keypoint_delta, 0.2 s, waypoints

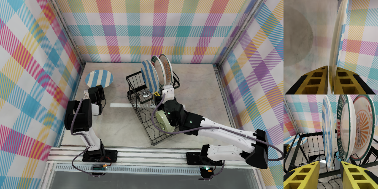R 92 649 410, -27 24 93, 96 3 28, 32. L -299 869 595, -9 37 92, -4 -93 37, 5. Camera 962, -1 85 53, 100 1 0

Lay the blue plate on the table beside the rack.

R500497504498499501507500502 L502503499496496501496486506
